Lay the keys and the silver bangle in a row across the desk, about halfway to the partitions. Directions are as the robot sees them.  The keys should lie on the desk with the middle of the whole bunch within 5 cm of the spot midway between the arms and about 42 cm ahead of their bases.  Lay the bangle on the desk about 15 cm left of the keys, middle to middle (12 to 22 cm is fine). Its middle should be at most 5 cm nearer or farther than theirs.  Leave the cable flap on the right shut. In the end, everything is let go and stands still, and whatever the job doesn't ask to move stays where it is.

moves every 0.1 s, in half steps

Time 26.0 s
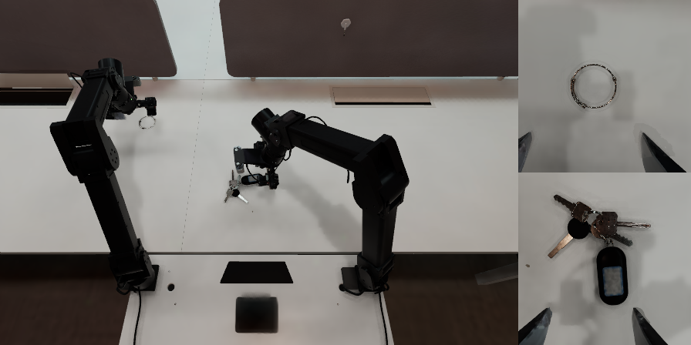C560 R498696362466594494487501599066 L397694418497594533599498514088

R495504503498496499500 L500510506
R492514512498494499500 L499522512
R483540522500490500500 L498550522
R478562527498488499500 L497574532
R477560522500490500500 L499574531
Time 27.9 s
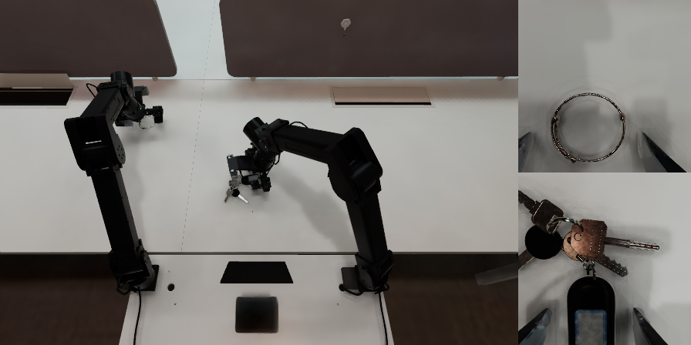C560 R492711366467594491478502598066 L396711424497594533599499513088

L501506504
L501506504
L501506502
L501506502
R500500500500500500460 L501506504500500500460
R500500500500500500460 L500506506500500500460
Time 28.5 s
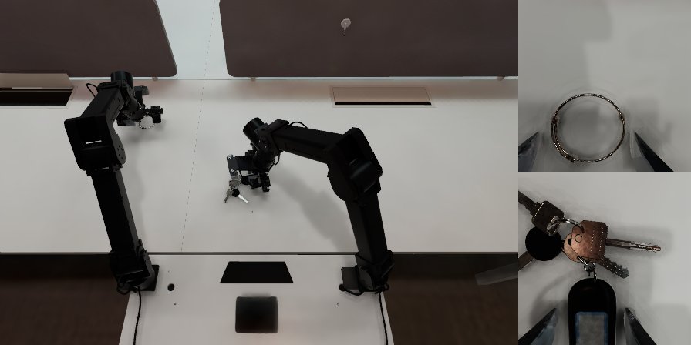C560 R492711366467594490478503598054 L396711425497594533599499513075

R501500502501500498460 L500506506498498499460
R501502502501500498465 L501508502498498499460
R501500502501500498465 L502514499496500499460
R501500502502500499465 L502512499498500499472
L502510499498500499489
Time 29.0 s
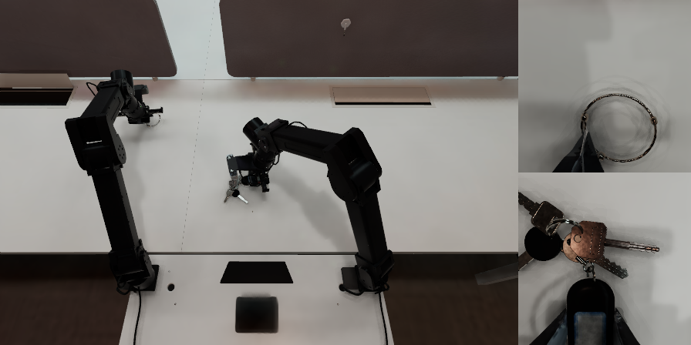C560 R492711366467594490478503598035 L395711425496594533599499513000

L502510499
L502510499
L502510499
L502510499
L502510499
L502508499
L502508499
L502508499
L502508499
L502508499
L501506498
L501508498
L501506498
L501506498
R503484503 L501502498498500499540
